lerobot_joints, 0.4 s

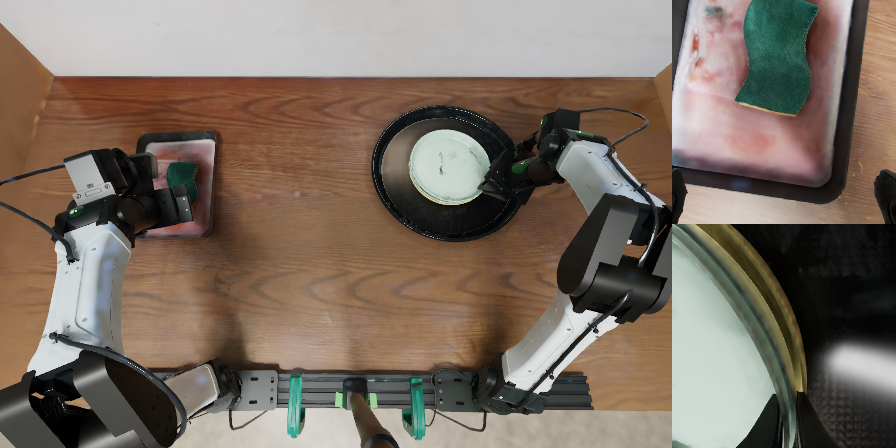R joints -14 121 87 -49 -23 22, 422 -294 44, 21 34 -92, -54 -74 -40, 8. L joints 22 84 60 -38 6 10, 334 374 138, 48 9 -87, 20 -98 1, 91. Camera 63 35 789, 34 1 -94, 1 -100 0
{"right_j1.pos": -14.3, "right_j2.pos": 121.3, "right_j3.pos": 87.1, "right_j4.pos": -49.2, "right_j5.pos": -23.2, "right_j6.pos": 21.9, "right_grip.pos": 8, "left_j1.pos": 21.9, "left_j2.pos": 84.0, "left_j3.pos": 60.0, "left_j4.pos": -37.7, "left_j5.pos": 6.1, "left_j6.pos": 10.0, "left_grip.pos": 99}

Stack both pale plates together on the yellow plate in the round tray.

{"right_j1.pos": -14.3, "right_j2.pos": 121.3, "right_j3.pos": 87.1, "right_j4.pos": -49.2, "right_j5.pos": -23.1, "right_j6.pos": 21.9, "right_grip.pos": 48, "left_j1.pos": 21.9, "left_j2.pos": 84.0, "left_j3.pos": 60.0, "left_j4.pos": -37.7, "left_j5.pos": 6.1, "left_j6.pos": 10.0, "left_grip.pos": 100}
